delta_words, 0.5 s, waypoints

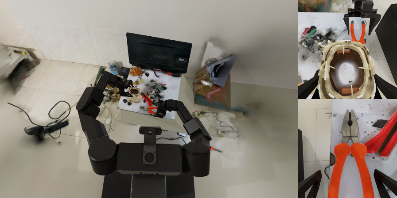R 60 1227 588, -59 79 12, 21 1 98, 89. L -115 1094 673, 73 67 -13, -18 1 -98, 69. Camera 1249, 1 87 49, 100 -1 0

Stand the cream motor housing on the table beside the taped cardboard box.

R left 86 up 91 away 67 tipaway 5 ccw 1 tipleft 24 open 11 L close 41
